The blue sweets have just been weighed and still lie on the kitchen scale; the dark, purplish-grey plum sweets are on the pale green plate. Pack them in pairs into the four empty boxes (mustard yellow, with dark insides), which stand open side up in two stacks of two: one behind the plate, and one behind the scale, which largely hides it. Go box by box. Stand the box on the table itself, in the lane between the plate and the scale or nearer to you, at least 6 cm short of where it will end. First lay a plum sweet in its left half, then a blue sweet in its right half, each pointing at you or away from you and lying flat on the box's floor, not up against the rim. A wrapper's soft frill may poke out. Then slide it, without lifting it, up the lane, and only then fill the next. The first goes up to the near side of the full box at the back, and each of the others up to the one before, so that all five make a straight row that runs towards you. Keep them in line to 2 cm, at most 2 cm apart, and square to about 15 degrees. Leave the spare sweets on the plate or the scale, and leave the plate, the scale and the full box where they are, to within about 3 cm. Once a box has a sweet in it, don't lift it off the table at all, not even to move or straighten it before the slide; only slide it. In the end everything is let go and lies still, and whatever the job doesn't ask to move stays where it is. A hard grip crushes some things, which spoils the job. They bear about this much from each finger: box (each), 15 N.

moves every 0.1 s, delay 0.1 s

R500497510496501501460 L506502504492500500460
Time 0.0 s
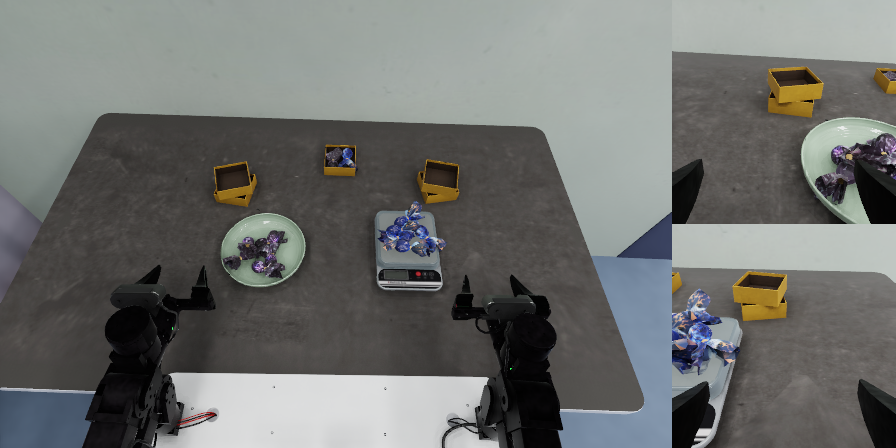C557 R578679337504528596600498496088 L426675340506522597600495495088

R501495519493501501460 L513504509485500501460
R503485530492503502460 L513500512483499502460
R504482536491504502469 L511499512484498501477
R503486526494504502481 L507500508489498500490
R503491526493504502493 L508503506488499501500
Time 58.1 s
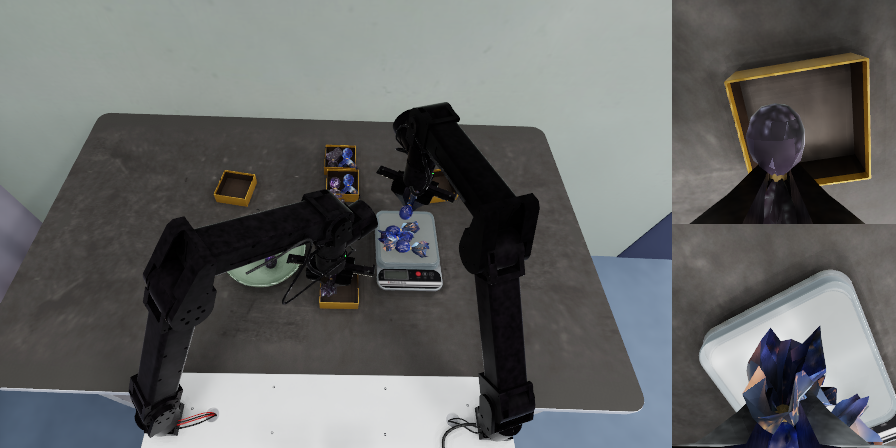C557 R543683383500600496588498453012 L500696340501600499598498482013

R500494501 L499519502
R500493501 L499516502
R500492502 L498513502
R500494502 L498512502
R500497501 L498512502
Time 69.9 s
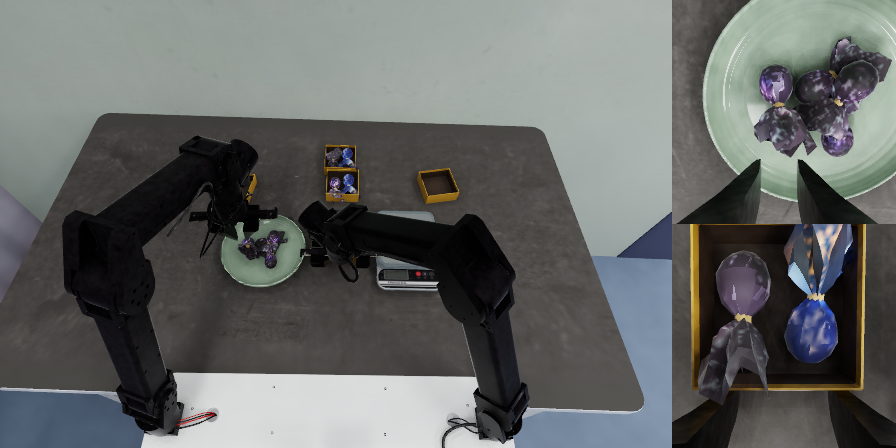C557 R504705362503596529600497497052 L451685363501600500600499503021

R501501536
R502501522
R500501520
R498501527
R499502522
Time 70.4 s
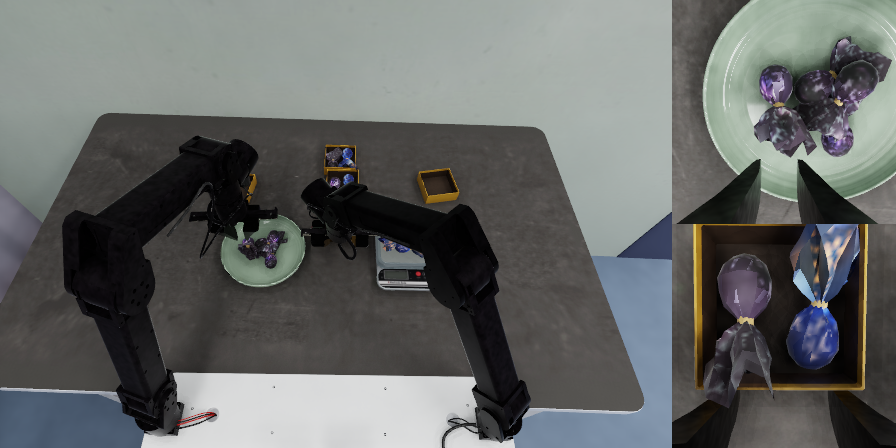C557 R504705377503596529600498498052 L451685363501600500600499503021

R502502514
R498502509
R497502505
R498502501
R498495492
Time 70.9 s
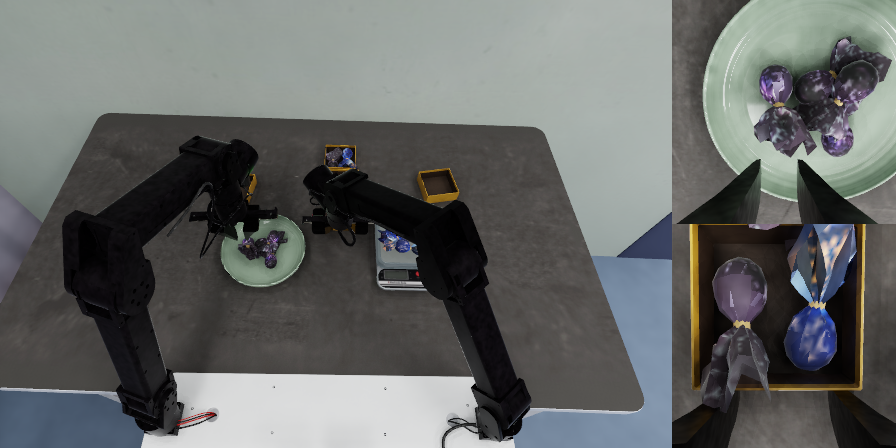C557 R505705382503596529600497498052 L451685363501600500600499503021

R497488485500500501500
R498469485503500502500
R497455490506500501500
R499445493508501501500
R500442492509501500500
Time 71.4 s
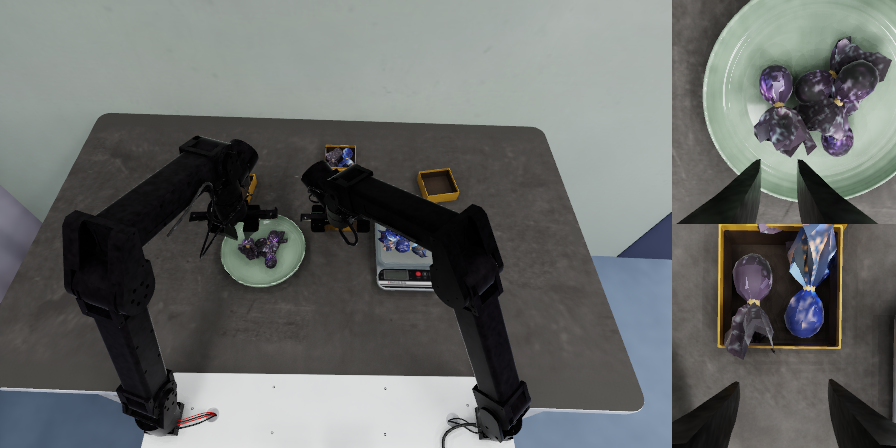C557 R505689377502594535600498498052 L451685363501600500600499503021

R499463494505501500500
R500487497
R501503498
R501503499
R500502500
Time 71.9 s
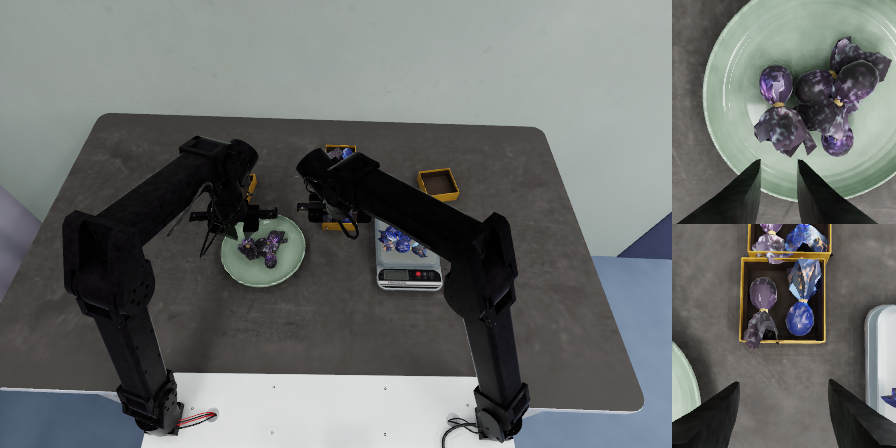C557 R504680375502592540600498498052 L451685363501600500600499503021

hold
hold
hold
hold
hold
R512501507500499500472
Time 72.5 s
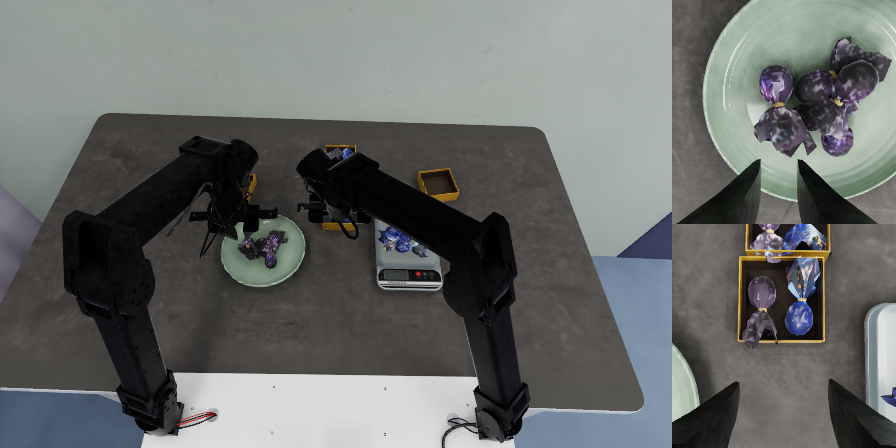C557 R504680375503592539600498497052 L451685363501600500600499503021

R524503513499498500472
R533502518499497500484
R531501518499496501500
R529501517499495501500
R517500511499496501500
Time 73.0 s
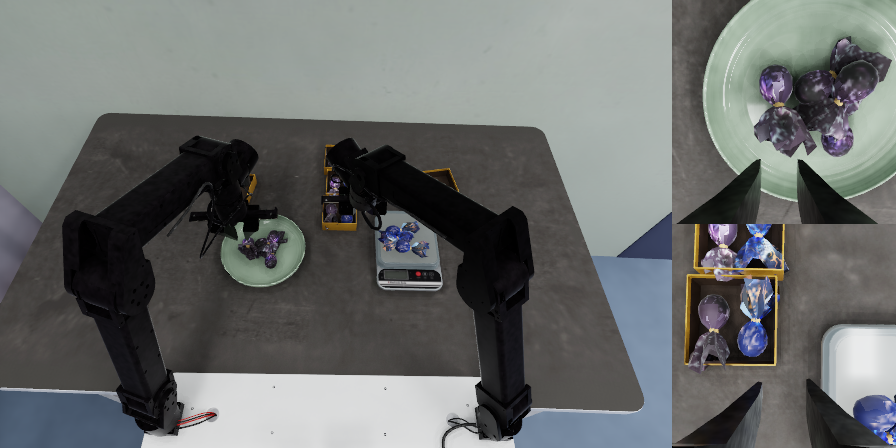C557 R519683383502593536600498499025 L451685363501600500600499503021

R518500511499496501500
R522500513499496501500
R530501518499496501500
R520501512500497501500
R517501511500496501500
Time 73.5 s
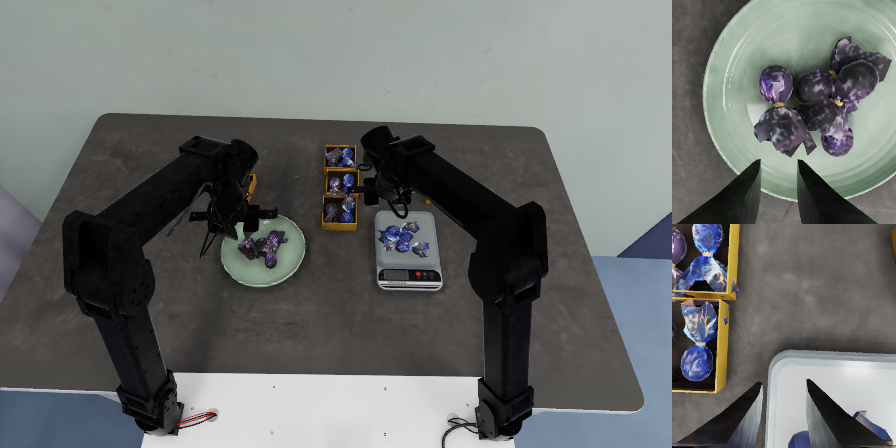C557 R532683389502594535600498501025 L451685363501600500600499503021

R521503514499495501500
R530503518499496501500
R520502512499497500500
R517501511499496500500
R521503514498495501500
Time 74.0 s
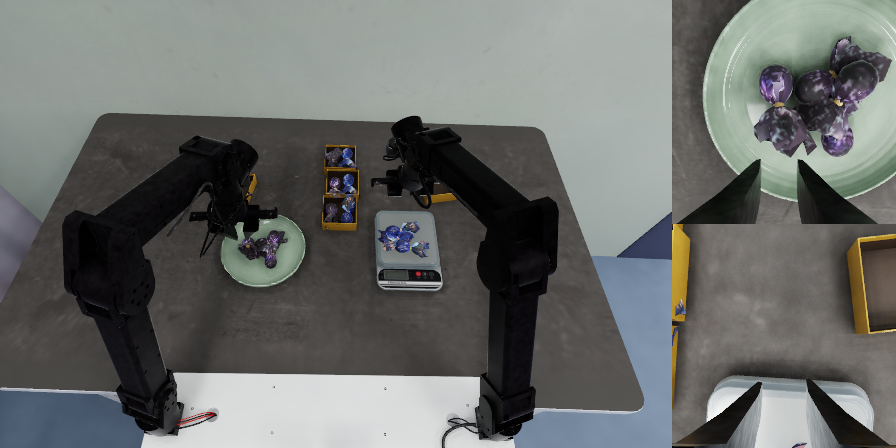C557 R542684395500594533600498506025 L451685363501600500600499503021

R531504517498496501500
R521503510499497500500
R517502510499496501500
R520502514499495501500
R531504517498496501500
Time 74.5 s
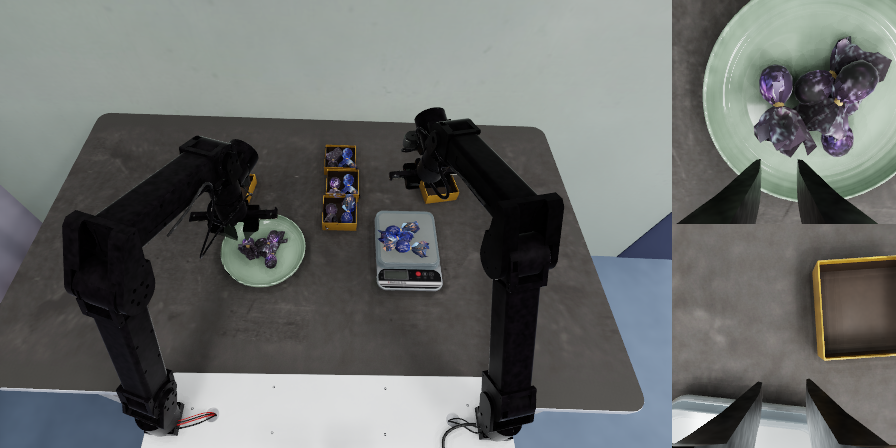C557 R555686403498595531600499509025 L451685363501600500600499503021

R521503510498497500500
R517503509498496501500
R520503513498495501500
R527504515498496501500
R522504509498497501500
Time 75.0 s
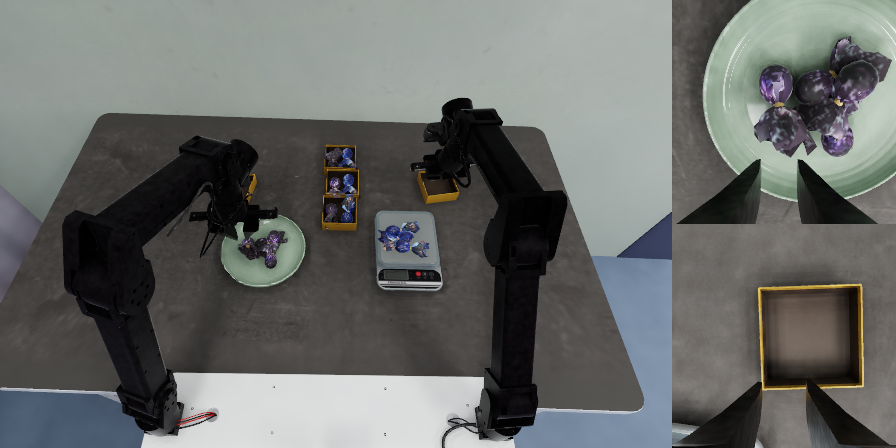C557 R569688410498596528599499511025 L451685363501600500600499503021

R513503507499496501500
R510502508499496501500
R509503507499497501500
R511503505499498501500
R508502504499498502500
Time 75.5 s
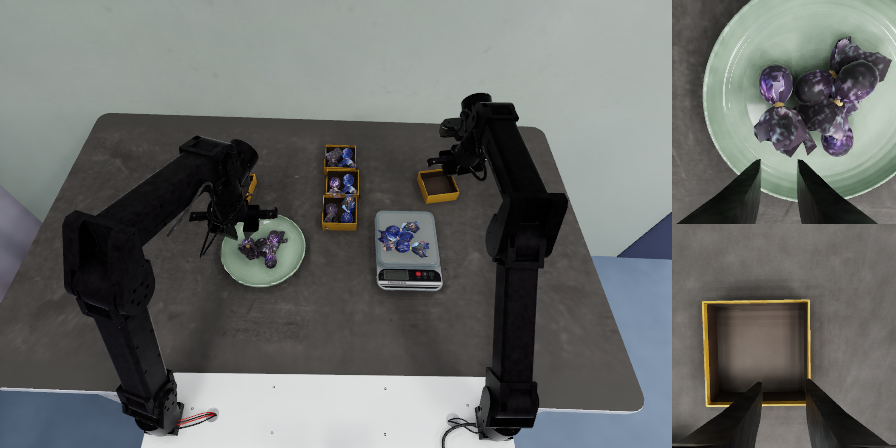C557 R576689413498596527599498513025 L451685363501600500600499503021

R504502504499497502500
R503502503499497502500
R503502502
R503502502
R503502503
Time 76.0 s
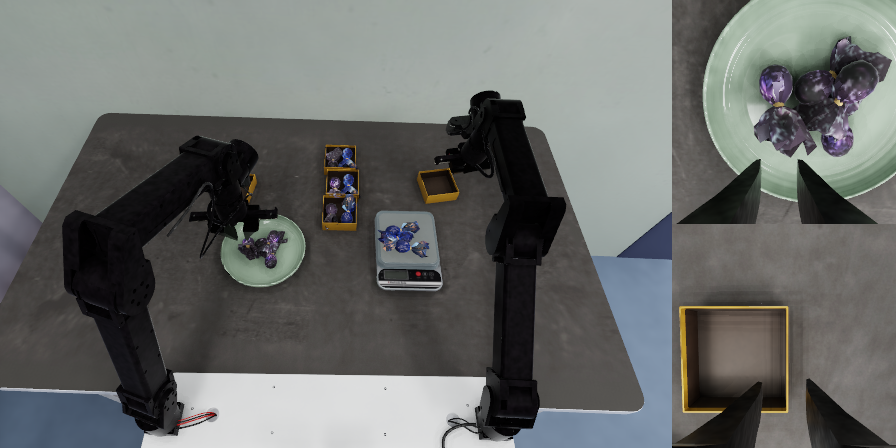C557 R580689415497596526599499514025 L451685363501600500600499503021

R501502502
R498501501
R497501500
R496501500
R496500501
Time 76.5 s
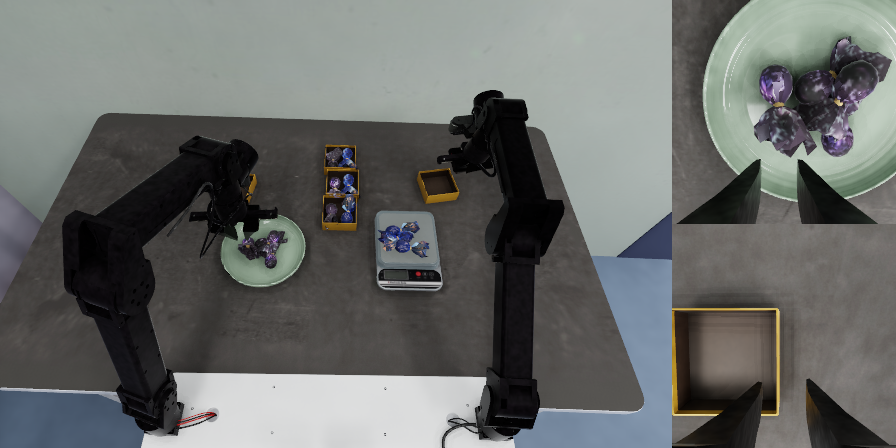C557 R581690415497597525599499515025 L451685363501600500600499503021

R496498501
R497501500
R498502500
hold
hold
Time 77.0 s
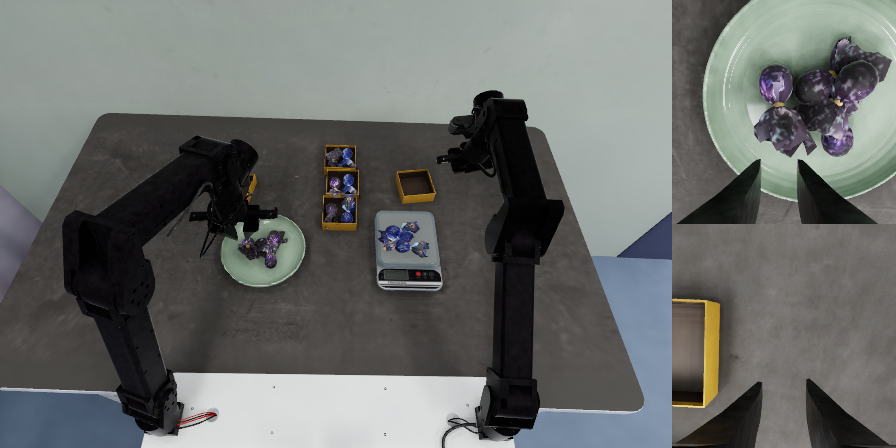C557 R580690416495597526599500516025 L451685363501600500600499503021

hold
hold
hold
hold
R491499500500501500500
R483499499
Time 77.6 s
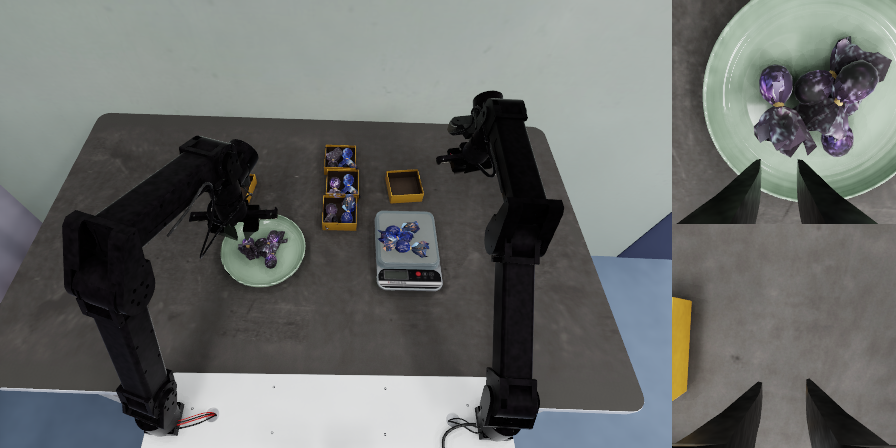C557 R580690416495597526599501515025 L451685363501600500600499503021

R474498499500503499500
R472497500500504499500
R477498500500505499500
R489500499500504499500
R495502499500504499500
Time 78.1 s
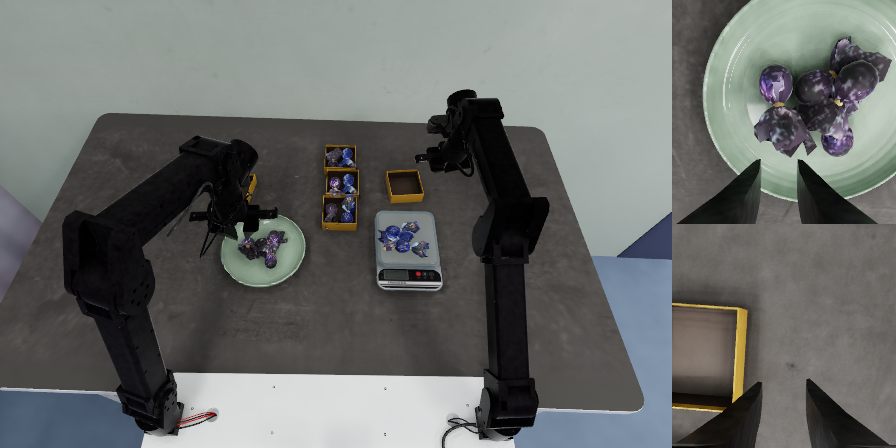C557 R566690415495597525599501514025 L451685363501600500600499503021

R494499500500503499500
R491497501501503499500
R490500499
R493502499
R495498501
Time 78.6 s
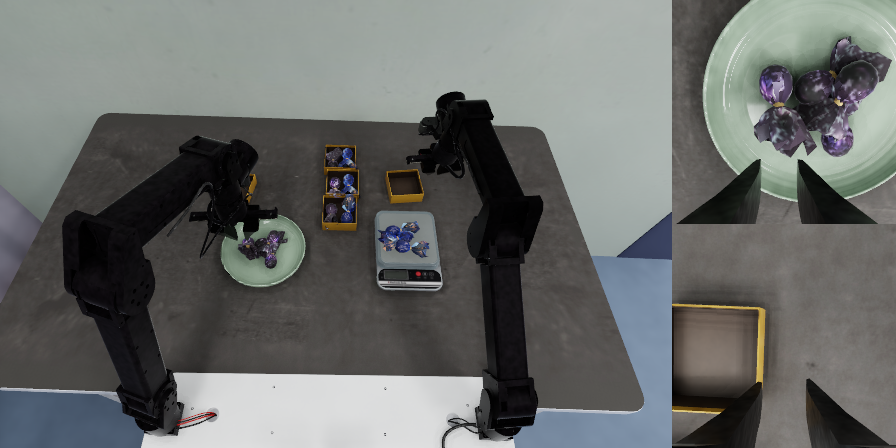C557 R562690415496597525599501512025 L451685363501600500600499503021

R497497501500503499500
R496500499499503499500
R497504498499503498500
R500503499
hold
